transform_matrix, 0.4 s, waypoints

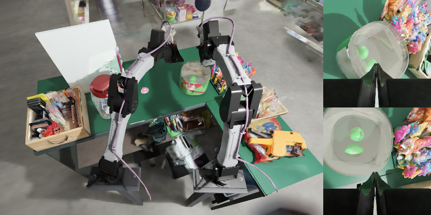R 499 -184 214, 63 -6 -77, 14 -97 18, 0. L 557 -68 193, 52 -75 -40, -49 -65 58, 0. Camera -169 15 834, 55 2 -84, 2 -100 -1
right matrix: 0.764 0.137 0.630 0.499 0.222 -0.973 -0.057 -0.184 0.605 0.184 -0.774 0.214; gripper: 0.000
left matrix: 0.699 -0.488 0.523 0.557 0.107 -0.651 -0.752 -0.068 0.707 0.582 -0.402 0.193; gripper: 0.000

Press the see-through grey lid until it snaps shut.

right matrix: 0.851 0.091 0.517 0.530 0.075 -0.996 0.053 -0.181 0.519 -0.006 -0.855 0.165
left matrix: 0.718 -0.324 0.616 0.581 0.194 -0.756 -0.625 -0.096 0.669 0.568 -0.480 0.159
